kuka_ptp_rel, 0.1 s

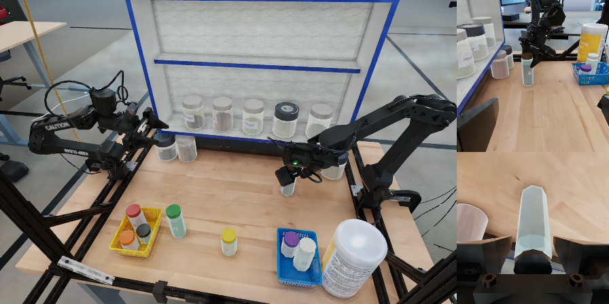R joints 12 77 41 -38 31 59, 35 -192 98, 46 34 -82, -61 79 -1, 58. L joints 5 9 23 -24 5 1, -1 239 257, -1 -98 -18, -100 1 1, 79. Camera -604 -89 740, 74 14 -66, 16 -99 -2

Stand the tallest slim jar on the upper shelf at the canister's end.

R: PTP_REL {A1 2.24, A2 0.58, A3 -2.43, A4 3.28, A5 4.13, A6 1.16}
R: GRIP(57.9)
L: GRIP(79.8)
